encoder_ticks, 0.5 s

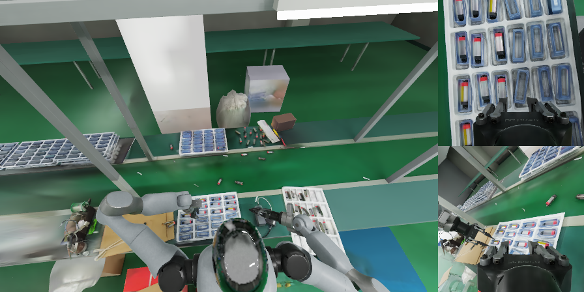R joints -126 31 58 128 84 -30 -25, 304 -173 208, 49 78 -40, 39 -60 -70, 35. L joints 129 43 -58 -119 -54 30 23, 343 178 88, 4 -19 -98, -100 8 -6, 36. Camera -65 42 1298, 64 -4 -77, -9 -100 -3
612,2401,2711,3503,3003,1712,1766,35,3514,2533,1387,693,1438,2394,2309,36

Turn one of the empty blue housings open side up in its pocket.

568,2362,2729,3503,3028,1756,1771,34,3521,2656,1410,734,1409,2358,2317,35
